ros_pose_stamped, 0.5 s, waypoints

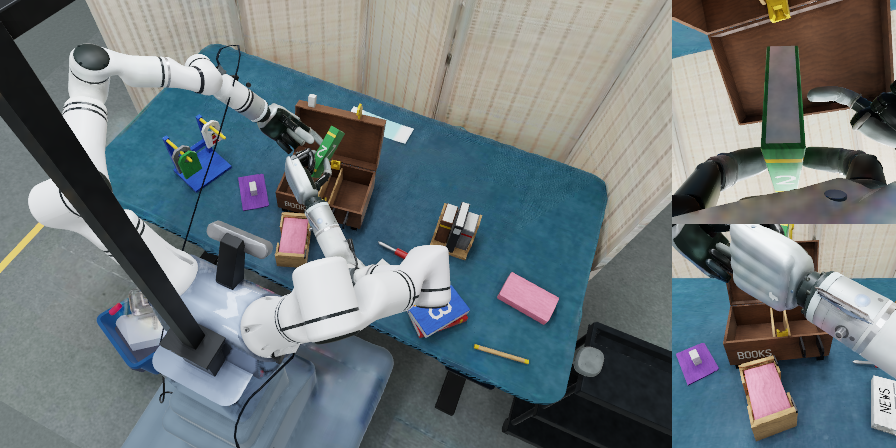R 430 3 245, 97 -8 -23, 12 98 18, 21, tips -2 96 119, -15 116 149, -15 87 76, -34 78 72, -51 80 66. L 466 36 244, 0 -100 -7, 61 6 -79, 94, tips 6 67 144, 16 152 150, 21 87 84, 37 78 73, 54 80 67. Camera -237 -341 1155, 48 22 -85, 42 -91 1
right_pose: {position: {x: 0.4295, y: 0.0034, z: 0.2445}, orientation: {x: 0.102, y: 0.777, z: 0.031, w: 0.621}}
right_gripper: {position: 0.0211}
right_thumb: {thumb_x: -0.0018, thumb_y: 0.0961, thumb_z: 0.1190}
right_index: {index_x: -0.0146, index_y: 0.1155, index_z: 0.1491}
right_middle: {middle_x: -0.0154, middle_y: 0.0867, middle_z: 0.0764}
right_ring: {ring_x: -0.0342, ring_y: 0.0785, ring_z: 0.0725}
right_little: {little_x: -0.0515, little_y: 0.0804, little_z: 0.0663}
left_pose: {position: {x: 0.4659, y: 0.0360, z: 0.2444}, orientation: {x: 0.233, y: 0.695, z: -0.644, w: 0.219}}
left_gripper: {position: 0.0943}
left_thumb: {thumb_x: 0.0062, thumb_y: 0.0674, thumb_z: 0.1439}
left_index: {index_x: 0.0165, index_y: 0.1523, index_z: 0.1500}
left_middle: {middle_x: 0.0212, middle_y: 0.0867, middle_z: 0.0838}
left_ring: {ring_x: 0.0370, ring_y: 0.0777, ring_z: 0.0726}
left_little: {little_x: 0.0543, little_y: 0.0799, little_z: 0.0672}

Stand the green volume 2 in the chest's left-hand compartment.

right_pose: {position: {x: 0.4416, y: 0.0648, z: 0.1964}, orientation: {x: -0.027, y: 0.895, z: 0.030, w: 0.444}}
right_gripper: {position: 0.0000}
right_index: {index_x: -0.0146, index_y: 0.1157, index_z: 0.1491}
right_ring: {ring_x: -0.0342, ring_y: 0.0785, ring_z: 0.0724}
left_pose: {position: {x: 0.5195, y: 0.1142, z: 0.3578}, orientation: {x: 0.272, y: 0.706, z: -0.607, w: 0.243}}
left_gripper: {position: 0.1001}
left_thumb: {thumb_x: 0.0062, thumb_y: 0.0679, thumb_z: 0.1437}
left_index: {index_x: 0.0166, index_y: 0.1518, index_z: 0.1501}
